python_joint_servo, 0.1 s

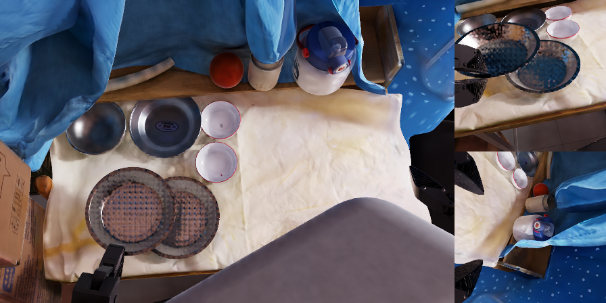R joints 58 -8 -47 -159 -29 43 32, 271 -335 242, 79 22 -57, 26 -97 -1, 92. L joints 28 68 -43 -145 -67 47 -33, 264 194 91, 59 -21 -78, -70 36 -62, 6. Camera 150 26 889, 29 -8 -95, -25 -97 0
right.servo_j([1.018, -0.144, -0.825, -2.778, -0.514, 0.759, 0.551])
right.gripper.move(0.092)
left.servo_j([0.487, 1.184, -0.750, -2.535, -1.175, 0.826, -0.581])
left.gripper.move(0.006)

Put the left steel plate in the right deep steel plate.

left.servo_j([0.453, 1.166, -0.768, -2.513, -1.173, 0.742, -0.587])
left.gripper.move(0.000)
